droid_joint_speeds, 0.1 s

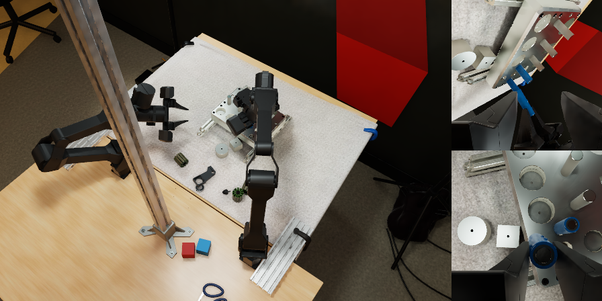R joints 30 106 99 -61 -15 -38, 348 -32 166, 18 39 -90, 94 -34 4, 15. L joints -21 37 29 -21 12 -130, 237 157 173, 73 -50 -47, 67 41 62, 34. Camera -339 -418 1217, 44 30 -85, 57 -82 0

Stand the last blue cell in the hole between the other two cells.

[-0.23, 0.79, 0.84, -0.45, -0.03, -0.45, 1.00, 0.00, 0.00, 0.00, 0.00, 0.00, 0.00, 0.61]
